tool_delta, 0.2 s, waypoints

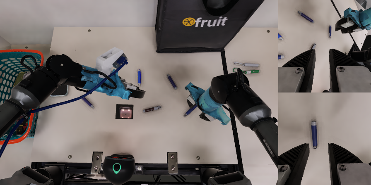R 208 621 125, 1 100 -2, 67 -2 -74, 34. L -7 523 165, 76 65 1, 53 -62 -58, 24. Camera 689, -1 96 29, 100 1 0

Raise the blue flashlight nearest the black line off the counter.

R499499503500499501499 L511507522495500498499
